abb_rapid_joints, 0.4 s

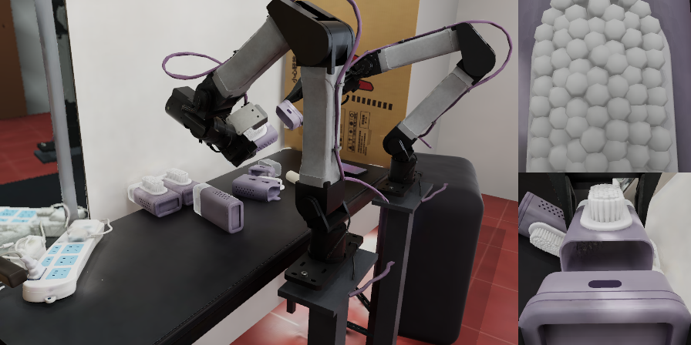R joints 6 53 34 -19 -52 -68, 238 -73 230, 41 83 -38, 82 -15 56, 69. L joints -3 92 53 -29 62 103, 306 64 169, 13 -90 -43, -81 15 -56, 72. Camera -272 868 447, 52 -79 -34, -83 -55 0
T_ROB_R: MoveAbsJ [5.9,53.0,34.1,-18.6,-51.7,-68.1], vmax, fine, tool0;
T_ROB_R: g_MoveTo 69.0;
T_ROB_L: MoveAbsJ [-3.3,91.7,53.0,-28.7,62.3,102.9], vmax, fine, tool0;
T_ROB_L: g_MoveTo 71.8;

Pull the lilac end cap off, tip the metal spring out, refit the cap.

T_ROB_R: MoveAbsJ [0.6,51.9,35.1,-26.2,-58.0,-74.1], vmax, fine, tool0;
T_ROB_R: g_MoveTo 51.7;
T_ROB_L: MoveAbsJ [-3.3,92.1,53.7,-29.7,63.5,104.0], vmax, fine, tool0;
T_ROB_L: g_MoveTo 51.8;
